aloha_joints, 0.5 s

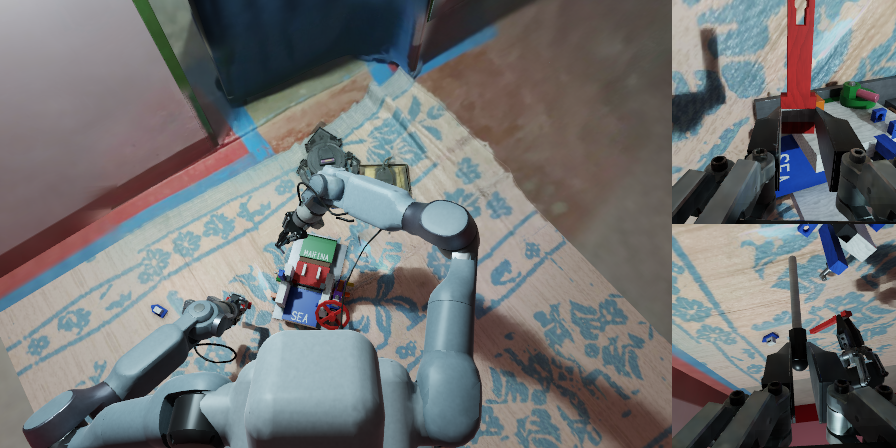R joints 21 80 -84 64 -128 5 54, 446 150 307, -30 55 -78, -90 -43 5, 11. L joints 82 -24 -4 -117 -148 -18 -42, 284 269 168, 29 -17 -94, 91 -25 32, 21. Camera 48 -24 1555, 35 0 -94, 0 -100 0
[1.440, -0.425, -0.077, -2.040, -2.580, -0.320, -0.729, 0.21, 0.363, 1.392, -1.469, 1.113, -2.228, 0.084, 0.936, 0.11]

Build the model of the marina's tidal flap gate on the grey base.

[1.440, -0.425, -0.077, -2.040, -2.580, -0.320, -0.729, 0.00, 0.225, 1.371, -1.430, 1.132, -2.295, 0.065, 0.815, 0.00]
